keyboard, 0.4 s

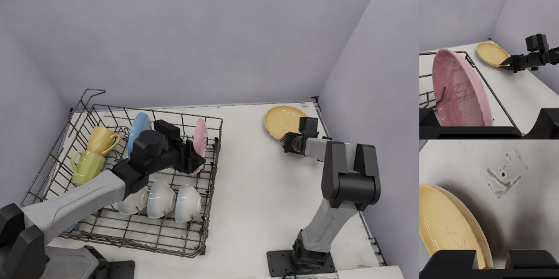R 294 819 566, 10 79 60, -21 61 -77, 6. L -39 670 391, 74 36 56, 67 -37 -64, 44. Camera 844, 0 82 57, 100 0 0

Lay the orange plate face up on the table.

R> x6 L> x1
